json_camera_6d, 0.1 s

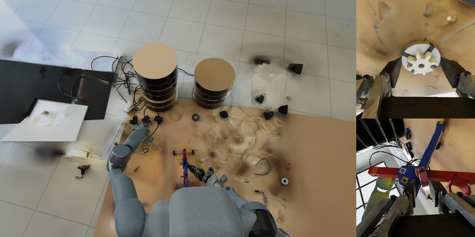R 73 316 1326, -73 -41 55, 3 79 61, 24. L -295 163 1572, -22 26 94, -50 79 -34, 64. Camera 1517, 0 -40 -92
{"right": {"position": [0.073, 0.316, 1.326], "rotation": [0.684, -0.461, 0.565, 0.026, 0.789, 0.613], "gripper": 0.024}, "left": {"position": [-0.295, 0.163, 1.572], "rotation": [0.835, 0.549, 0.046, -0.504, 0.794, -0.339], "gripper": 0.064}}

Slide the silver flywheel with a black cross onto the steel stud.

{"right": {"position": [0.073, 0.316, 1.326], "rotation": [0.685, -0.460, 0.565, 0.025, 0.790, 0.613], "gripper": 0.024}, "left": {"position": [-0.295, 0.162, 1.571], "rotation": [0.835, 0.548, 0.047, -0.503, 0.795, -0.339], "gripper": 0.023}}
